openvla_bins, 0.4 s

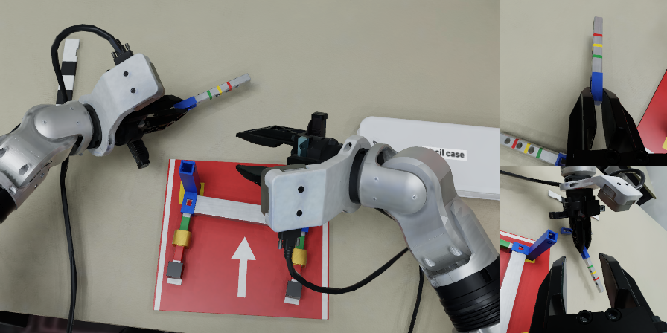R -3 -14 571, -84 -17 52, 0 -95 -31, 29. L -90 -73 709, 72 -24 65, 48 85 -21, 10. Camera 689, 0 -35 -94

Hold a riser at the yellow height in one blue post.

128 128 128 128 128 128 91 130 124 98 167 117 163 0
